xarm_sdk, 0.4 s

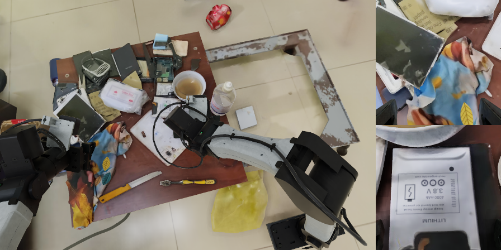R 395 -87 21, 55 -13 -82, -21 -98 2, 96. L 376 250 131, 54 -26 -80, -43 -90 0, 71. Camera 146 12 768, 31 -9 -95, -25 -97 1
right.set_servo_cartesian([394.8, -87.2, 20.6, 178.8, -34.5, -11.5])
right.set_gripper_position(835)
left.set_servo_cartesian([376.2, 250.0, 130.6, -179.9, -36.8, -25.5])
left.set_gripper_position(618)

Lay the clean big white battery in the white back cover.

right.set_servo_cartesian([393.6, -83.1, 19.0, 179.1, -33.4, -10.0])
right.set_gripper_position(840)
left.set_servo_cartesian([376.5, 250.1, 130.7, -179.9, -36.8, -25.4])
left.set_gripper_position(626)
